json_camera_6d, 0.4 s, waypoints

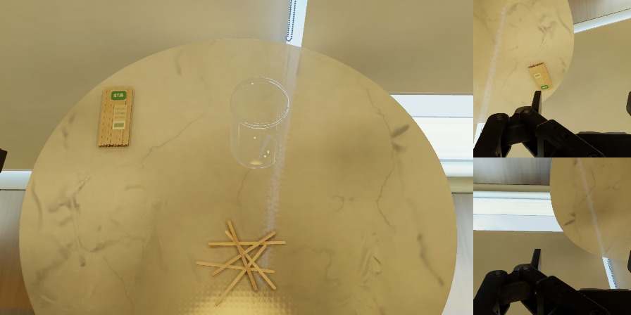R 361 0 675, -1 6 100, -100 0 -1, 88. L -338 -9 696, -5 10 99, -96 -27 -2, 87. Camera 958, 0 -51 -86
{"right": {"position": [0.361, 0.000, 0.675], "rotation": [0.003, 0.998, -0.061, -1.000, 0.003, -0.008], "gripper": 0.088}, "left": {"position": [-0.338, -0.009, 0.696], "rotation": [-0.267, 0.957, -0.110, -0.963, -0.270, -0.018], "gripper": 0.087}}

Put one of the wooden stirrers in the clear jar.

{"right": {"position": [0.361, 0.000, 0.675], "rotation": [0.003, 0.998, -0.061, -1.000, 0.003, -0.008], "gripper": 0.088}, "left": {"position": [-0.193, -0.006, 0.799], "rotation": [-0.910, 0.332, -0.250, -0.361, -0.929, 0.080], "gripper": 0.087}}
